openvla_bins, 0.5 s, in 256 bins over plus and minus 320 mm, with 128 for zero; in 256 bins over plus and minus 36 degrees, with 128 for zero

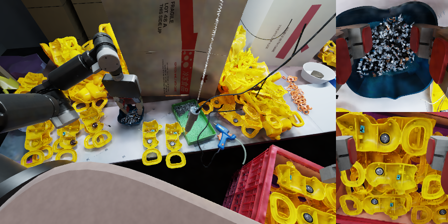R 522 207 417, 0 59 81, 93 30 -22, 106. L -193 -4 821, 3 53 85, 99 10 -10, 62. Base. Head 22 54. Camera 691, -1 -59 -81

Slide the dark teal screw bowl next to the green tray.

128 128 128 128 128 128 255 132 120 134 132 130 127 156 128 128 128 128 128
